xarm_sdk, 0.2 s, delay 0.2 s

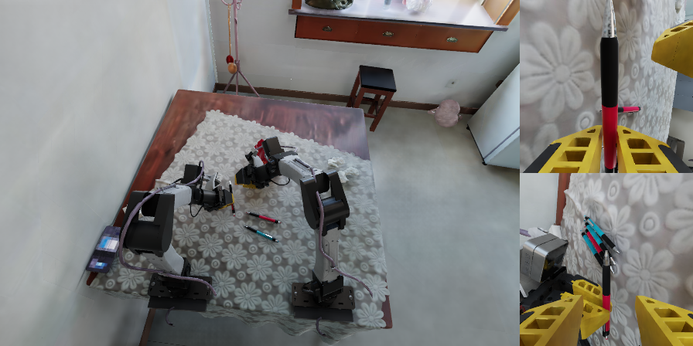R 358 65 104, -5 78 -63, 26 -60 -76, 41. L 297 100 68, 26 -74 -62, 3 -64 77, 9. Camera -190 -15 968, 57 1 -82, 6 -100 3
right.set_servo_cartesian([357.6, 64.7, 103.8, -129.7, -10.1, 11.7])
right.set_gripper_position(375)
left.set_servo_cartesian([296.8, 99.6, 67.6, 129.0, -8.3, 12.7])
left.set_gripper_position(85)

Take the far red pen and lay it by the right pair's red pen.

right.set_servo_cartesian([357.5, 67.5, 103.1, -129.3, -9.9, 11.9])
right.set_gripper_position(373)
left.set_servo_cartesian([297.1, 98.9, 71.0, 128.6, -8.8, 12.7])
left.set_gripper_position(0)
